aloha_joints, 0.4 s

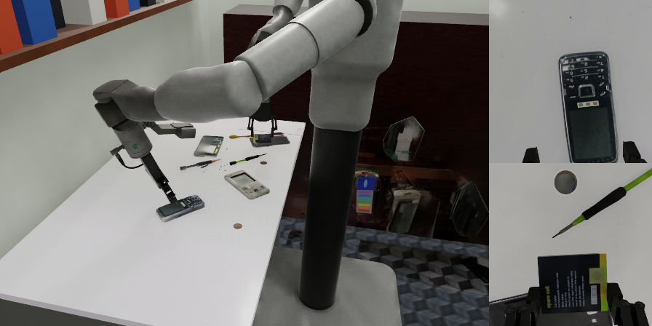R joints 87 55 -131 -121 31 32 25, 230 -139 56, -6 28 -96, 97 23 1, 58. L joints -62 50 82 -72 -1 -26 -79, 393 272 61, -24 -25 -94, -72 70 0, 72. Camera 4 1042 616, 21 -85 -49, -97 -24 1
[-1.077, 0.879, 1.423, -1.256, -0.012, -0.454, -1.384, 1.00, 1.520, 0.954, -2.288, -2.105, 0.536, 0.563, 0.444, 0.80]

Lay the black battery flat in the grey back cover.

[-1.077, 0.879, 1.423, -1.256, -0.012, -0.454, -1.384, 1.00, 1.630, 1.148, -2.410, -2.015, 0.159, 0.192, 0.732, 0.55]
